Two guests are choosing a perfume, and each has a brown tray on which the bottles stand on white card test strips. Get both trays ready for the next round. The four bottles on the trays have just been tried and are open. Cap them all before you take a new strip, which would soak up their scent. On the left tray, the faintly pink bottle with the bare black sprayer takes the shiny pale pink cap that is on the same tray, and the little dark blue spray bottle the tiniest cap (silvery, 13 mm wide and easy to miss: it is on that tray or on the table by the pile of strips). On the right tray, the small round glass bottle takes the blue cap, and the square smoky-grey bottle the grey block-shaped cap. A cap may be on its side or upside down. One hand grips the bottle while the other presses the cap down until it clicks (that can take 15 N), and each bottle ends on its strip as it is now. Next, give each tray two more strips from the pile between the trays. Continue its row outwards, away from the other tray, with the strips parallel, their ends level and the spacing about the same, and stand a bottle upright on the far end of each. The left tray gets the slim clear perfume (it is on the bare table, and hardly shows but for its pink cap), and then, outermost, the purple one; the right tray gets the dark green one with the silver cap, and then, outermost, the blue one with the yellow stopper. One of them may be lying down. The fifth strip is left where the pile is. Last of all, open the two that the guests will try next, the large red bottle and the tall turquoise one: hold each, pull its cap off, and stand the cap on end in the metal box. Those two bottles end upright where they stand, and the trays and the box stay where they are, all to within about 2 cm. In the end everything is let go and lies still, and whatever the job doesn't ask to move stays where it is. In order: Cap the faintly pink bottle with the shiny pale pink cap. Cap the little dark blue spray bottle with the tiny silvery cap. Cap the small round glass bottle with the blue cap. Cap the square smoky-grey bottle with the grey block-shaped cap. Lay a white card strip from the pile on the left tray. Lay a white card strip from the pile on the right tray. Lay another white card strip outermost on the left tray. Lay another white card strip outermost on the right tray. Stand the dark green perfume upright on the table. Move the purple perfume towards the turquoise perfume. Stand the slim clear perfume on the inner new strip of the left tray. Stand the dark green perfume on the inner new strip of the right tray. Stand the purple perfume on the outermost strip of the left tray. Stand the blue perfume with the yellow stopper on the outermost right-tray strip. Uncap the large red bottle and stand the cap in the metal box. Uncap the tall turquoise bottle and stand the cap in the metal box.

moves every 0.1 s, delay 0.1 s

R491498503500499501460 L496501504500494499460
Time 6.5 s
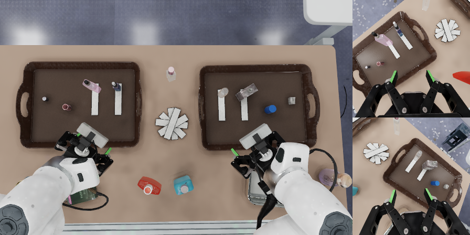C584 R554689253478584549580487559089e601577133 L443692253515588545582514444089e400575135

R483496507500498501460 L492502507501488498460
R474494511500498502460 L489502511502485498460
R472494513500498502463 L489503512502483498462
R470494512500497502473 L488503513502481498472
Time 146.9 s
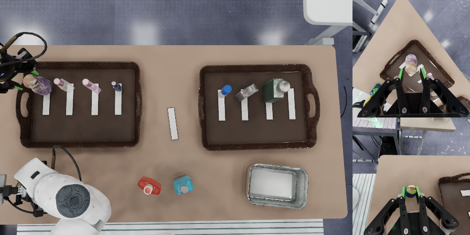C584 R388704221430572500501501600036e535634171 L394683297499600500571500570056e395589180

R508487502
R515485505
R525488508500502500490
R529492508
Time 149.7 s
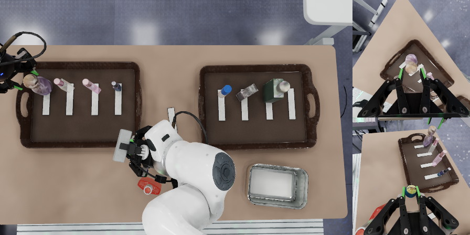C584 R468686249431572513520502598036e584588169 L394683297499600500571500570056e395589180

R529494508501502500490
R529494508
R529494508500502500490
R529494508
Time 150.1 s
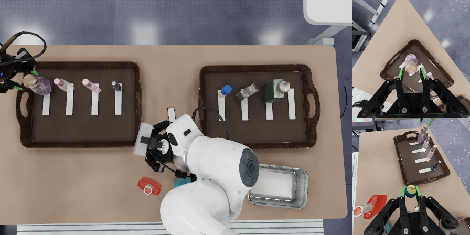C584 R481684253432571516523501597036e588585165 L394683297499600500571500570056e395589180

R529494509500502500490
R529493508
R529495508500502500490
R529494509
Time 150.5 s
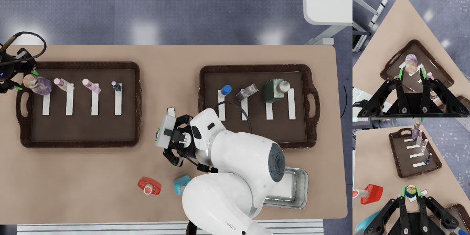C584 R494682257432572517526502596036e590583160 L394683297499600500571500570056e395589180

R529494509501502500490
R529494508
R529494508500502500490
R530495509
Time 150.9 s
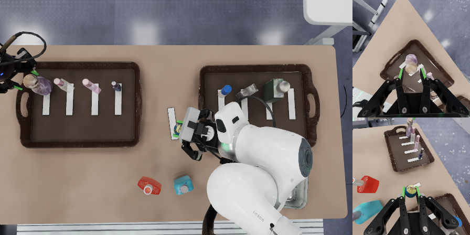C584 R505680261433571520529501596036e592581155 L394683297499600500571500570056e395589180

R529495510500502500490
R529494509
R529494508500502500490
R529494508
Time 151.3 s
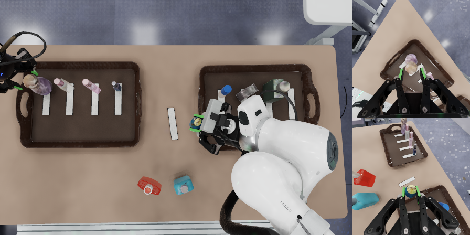C584 R518678265433571522532501595036e594580153 L394683297499600500571500570056e395589180

R529494509500502500490
R529494510
R528495509501502500490
R529495508
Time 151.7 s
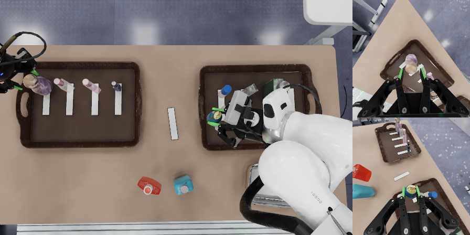C584 R531676270434571524535501594036e595579151 L394683297499600500571500570056e395589180

R529494509500502500490
R529494508
R530494509500502499490
R530494510
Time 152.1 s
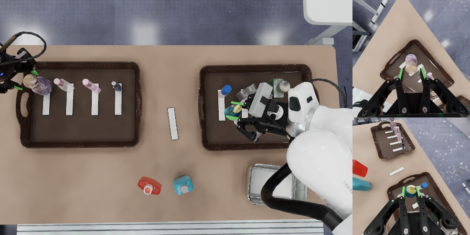C584 R543674274435571526538501593036e597579150 L394683297499600500571500570056e395589179

R528494509500502499490
R528494509
R530495510500502500490
R529495510
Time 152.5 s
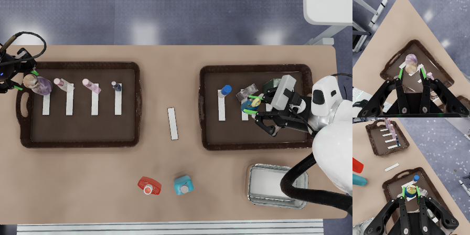C584 R556672278436571528541501591036e599579151 L394683297499600500571500570056e395589179

R529496511500501500490
R529496511500502500490
R528495510
R529495509499501500490
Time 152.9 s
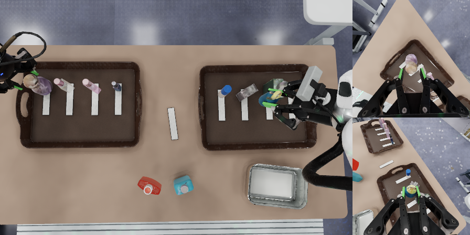C584 R568670282436571530544501590036e601579152 L394683297499600500571500570056e395589179

R530496511499502499490
R529497511
R527499510500501500490
R526499510500501500490
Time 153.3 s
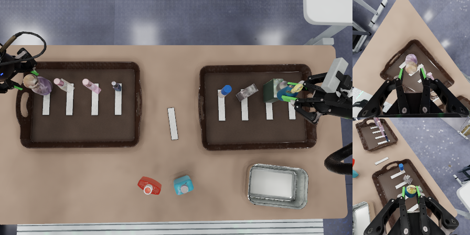C584 R580669286437571532546501589036e604580155 L394683297499600500571500570056e395589179

R530502511500502500490
R530503510
R523513509500501499490
R518521507
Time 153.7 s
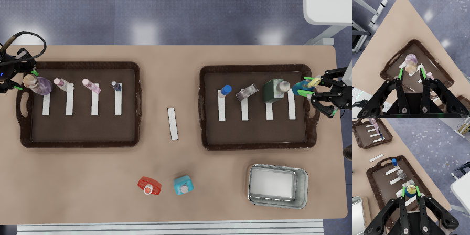C584 R592671290438571533548501587036e608582159 L394683297499600500571500570056e395589179

R512529505
R511530504500501500490
R509529504
R508528504
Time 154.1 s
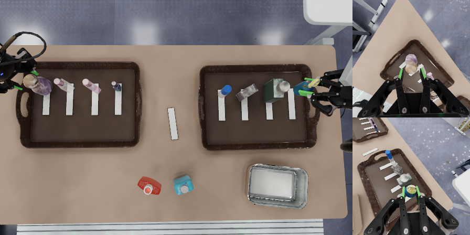C584 R597683291439571534549502587036e611584165 L394683297499600500571500570056e395589179

R505516503
R505513503
R504512503
R505517503500501500490
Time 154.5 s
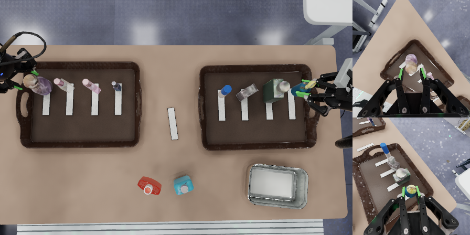C584 R599690292439571534549501587036e613586169 L394683297499600500571500570056e395589179

R504514503
R503507502
R502505502
R502507502
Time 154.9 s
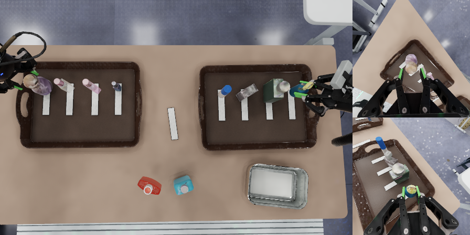C584 R600695293439572534550502587036e615588171 L394683297499600500571500570056e395589179

R502508502
R502507502
R502506502
R502503502
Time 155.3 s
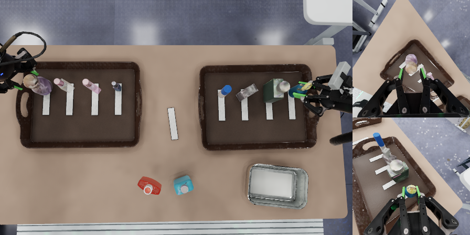C584 R601698293439572534550502587036e615588172 L394683297499600500571500570056e395589179

hold
hold
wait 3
R500505500 L503496497501503501491
R500510500 L506492494502506502491
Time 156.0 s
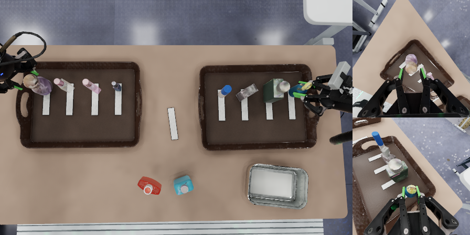C584 R601699293439571534550501587036e616589173 L395683297499600501572500569054e395588178

R500511500 L512493488504512503493
R500507500 L515498485505516504500
R499503500 L516504483506517504500
R499503500 L515503484507517504500
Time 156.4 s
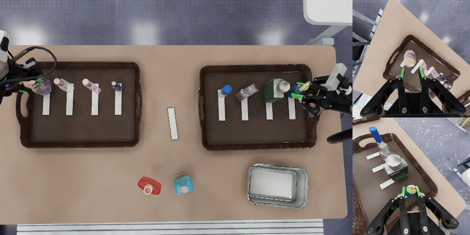C584 R601702293439571534550501587036e616590175 L401681291495600508585500552046e398584170

R499503500 L515502484507516503500
R500501500 L516502483507516503500
R500499500500501500514 L516503484507517503500
R500499500500501500514 L515503484507517502500
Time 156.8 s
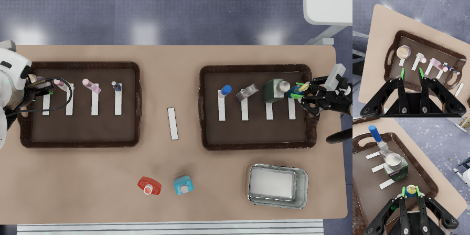C584 R601703293439571534550501586036e616590175 L408682285494598520596500529046e400579160

R500500500500500500514 L515503484507517501500
R500501499500500500507 L517502484507517501500
L518502484507517500500
L518502484507517499500
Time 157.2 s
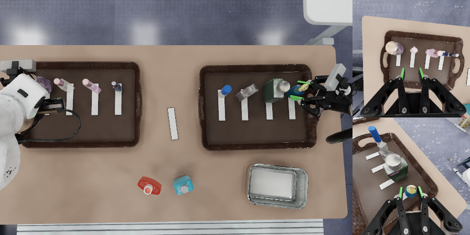C584 R601703293439571534550502586050e616590174 L415683278498595531600501503046e402577150

R500485501 L513502486506514499500
R500470500 L511501488505511499500
R500460499 L511500491505511499500
R501476498 L507500495503507499500
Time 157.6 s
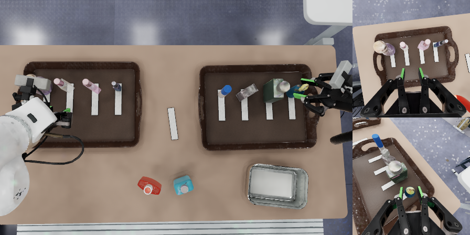C584 R601692293439571535551501586049e615588171 L420683273505592538599501484046e403576144

R501481499 L507501493503507499500
R500475500 L511500491504511499500
R500465500 L513501488505511497500
R494473494499499498494 L514502486506513497500
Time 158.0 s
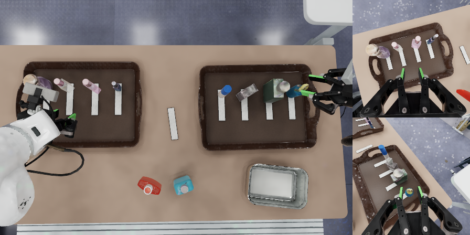C584 R601681294439571535551501586049e612585166 L424684269512590542596501471046e402576140

R489486490498499498494 L516501487506516497500
R480495486497499497500 L519501484506517496500
R475497483497499495500 L517500484506518495500
R473501481497499495500 L518501484507518495500
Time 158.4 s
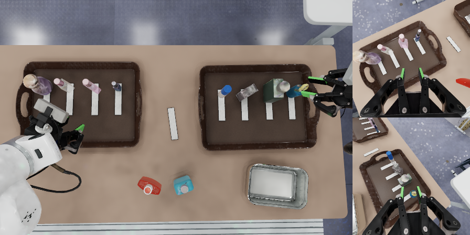C584 R593677289441574532549501587043e608582160 L431684263526585545585501448046e399575136

R473501482498499495500 L518501484506517495500
R476500482498498495500 L518501484506517494500
R476500483497499495500 L518500485505517494500
R474500483497499495500 L518501484505517493500
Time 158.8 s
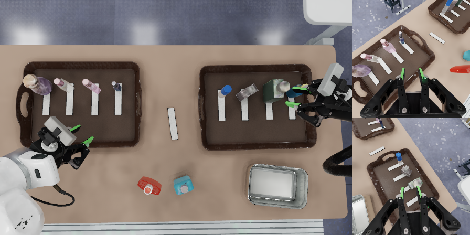C584 R582676281445579528547501588043e603580154 L438685256544579543569501428046e393576133

R475501483498499495500 L519501484505517494500
R475500482498499495500 L518500484505518493500
R475500482498499495500 L518500485504518493500
R474500482497499495500 L518500485503517492500
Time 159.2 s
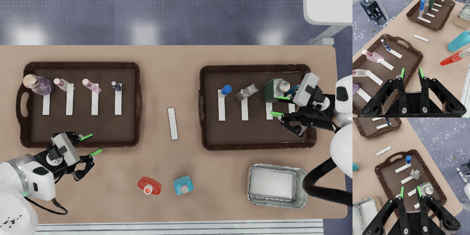C584 R570676274450583524545501589043e599579148 L446686249560572534548501412046e389576133

R474501483498499495500 L518500485503517492500
R475500483498498495500 L518500485503517493500
R475500483498498495500 L518501486502517493500
R475500483497499495500 L518501487501517492500
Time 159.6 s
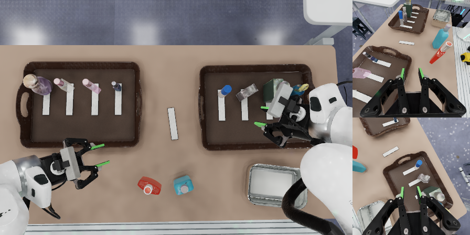C584 R559676267455587520542501591043e596578143 L453686241574564520525501403046e388576136

R475500483498499495500 L517501487501517492500
R475500483498499495500 L517500487501517492500
R475499483498499495500 L518500485501518493500
R475500483498499495500 L517501486500518493500
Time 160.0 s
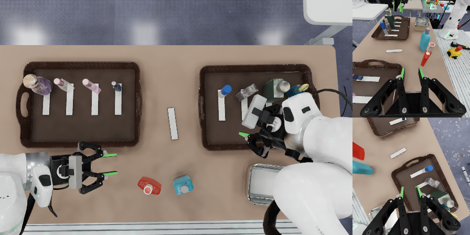C584 R548676260461590517540501592043e594578140 L461686234583555500499501400046e392576143

R475500483498499495500 L516501486499517493500
R475500483498499495500 L516501486498517492500
R475499483498498495500 L516501486498518493500
R475499483498498495500 L516504487498518493500
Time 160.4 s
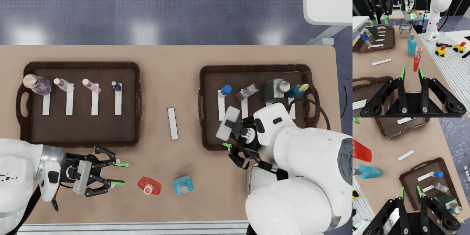C584 R536676253466593513538501593043e592578137 L468687226586546477474500404046e399578153

R475499484498499495500 L517507486498517493500
R474499484498499494500 L510514492499510495500
R474499484498499495500 L504518500500504498500
R474499484498499495500 L500510502
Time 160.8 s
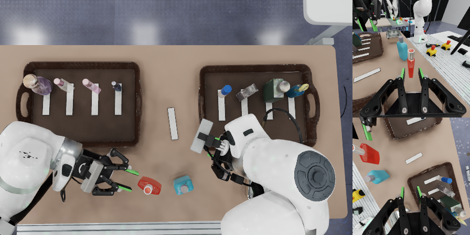C584 R525676245473596510536500593043e590578137 L472693222584540462459501409046e407581162

R475500485498499495500 L501502502
R474500485498499495500 L501498502
R473500485498498495500 L501498501
R474500485498498495500
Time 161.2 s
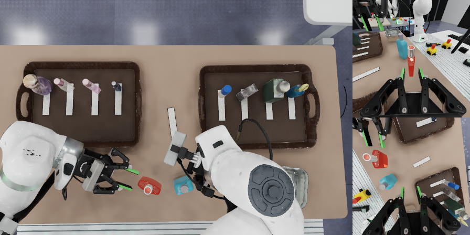C584 R514676238479598507533501594043e589578139 L472694222584540462458501409046e409582164

R474499484498499495500 L501499501
R474499485498499495500
R474499485499499495500
R474499485499499495500
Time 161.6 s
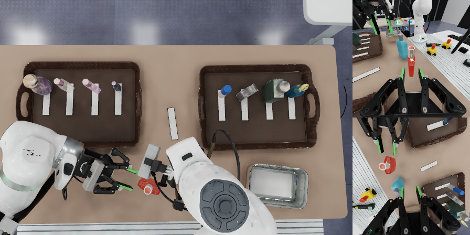C584 R503675231485599504531501595043e588579144 L472693222584539462458501409046e409582164

R474500485499498494500
R473500485498498494500
R475499487498499495500
R486499493
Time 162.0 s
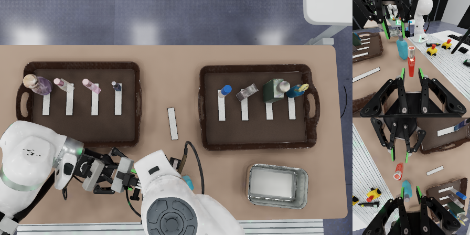C584 R492675224493600501528501596043e587581151 L472693222584539462458501409046e409582164

R488499494500500498500
R488500493500500497500
R485500492499499497500
R489499495
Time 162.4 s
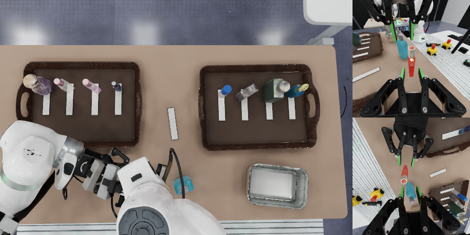C584 R486675220496600501527500596043e585582156 L472693223584539462458501409046e409582164

R495499498
R496500497500500498500
R495500497
R493500498
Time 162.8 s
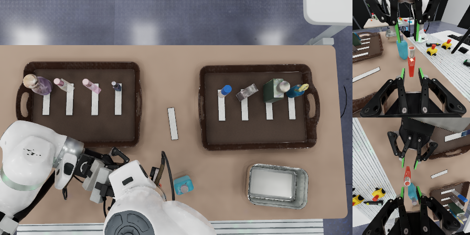C584 R484675219497600500527501596043e584583159 L472693223584539462458501409046e409582164

R494500498500500498500
R494500497
R494500498
hold
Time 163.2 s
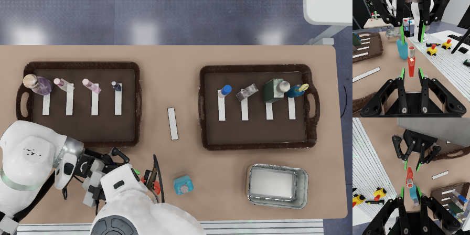C584 R481675217499600500527501596043e583584161 L472693223584539462458501409046e409582164

hold
hold
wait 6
R500509500 L507504497
R500519500 L513509494
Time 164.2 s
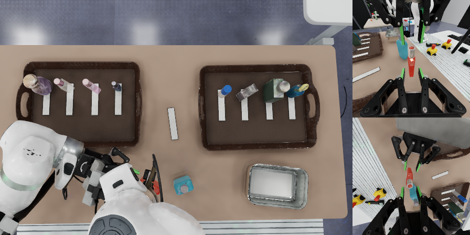C584 R482676218499600500527500596043e582585162 L473693222584539462458501409046e410582164

R500521500 L520514491
R500514501 L522516490500499501500
R500507501 L517511493
R500508500 L512508495
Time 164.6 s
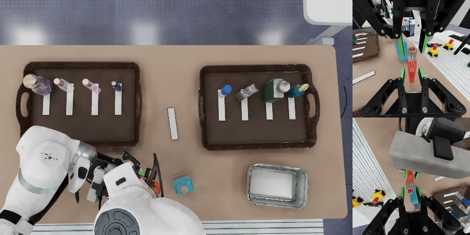C584 R482682218499600500527500596043e582586164 L481699218584540462458501409046e413583165

R499506500 L507505497
R499502500 L507506496
L505504498500500500460
L502501500500500500460
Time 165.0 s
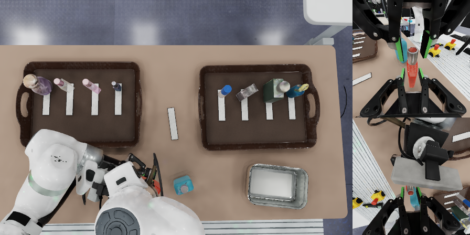C584 R481684218499600500527500596043e582586164 L484701217584539462459501409044e414583166

R501500500500500500460 L499500500500500500460
R501500500500500500460 L499500500500500500467
R501500500500500500461 L499500499500500501472
R501500500500500500471 L499500499500500501472
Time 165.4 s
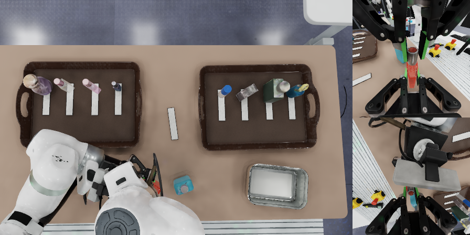C584 R482684218499600500527500596023e582586164 L484701217584539462458501409028e414583166

R500500499500500500477 L499500500500500501472
R500500499500500500477
R500500499500500500477 L499502500
L500504500
R500497499 L500504500
R501494499 L500504500
R500490500 L500504500
R500486500 L499504501
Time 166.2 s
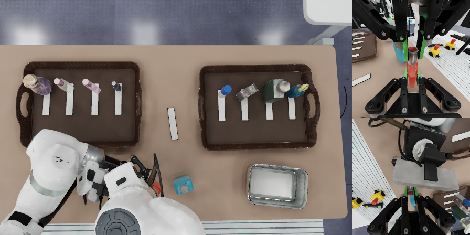C584 R482683218499600500527500596023e582586163 L484701217584539462458500409028e414583166

R500482500 L499504501
R500483500 L499504501
R500486500 L499504501
R500489500 L499504501
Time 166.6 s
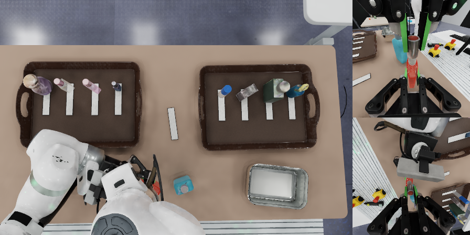C584 R482677218499600500527500596023e582585161 L484701217584539462458500409028e414583166

R500494500 L499504501
R500495500 L499504501
R500493500 L499504501
R500491500 L499504501
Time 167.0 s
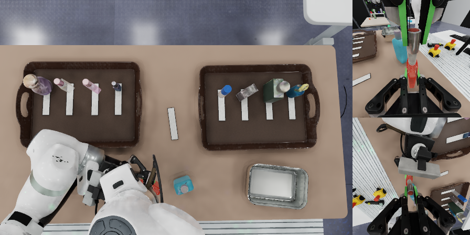C584 R482674217499600500527500596023e582584161 L484701217584539462458500409028e414583166

R500491501 L499504501
R500494502 L499504501
R500496502 L499504501
R499498501 L499504501
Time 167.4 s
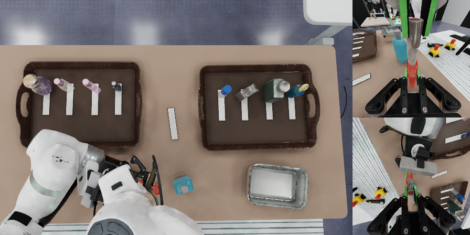C584 R482672217499600500527500596023e582584160 L484701217584539462458500409028e414583166

L499504501
L499504501
L499504501
L499504501
L499504501
L499504501
L499504501
L499504501
L499504501
L499504501
L499504501
R507497501500502500490 L499502501500500500514
